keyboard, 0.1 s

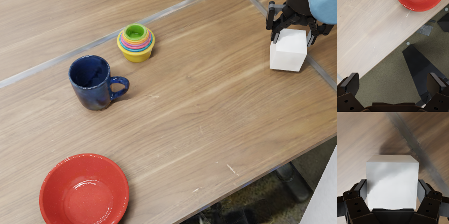R 268 701 595, 0 100 0, 99 0 -12, 62. L -275 482 89, 0 100 -2, 98 -1 -21, 85. Camera 793, 0 86 50, 100 0 0

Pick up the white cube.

R> a1 r1 s2 x40
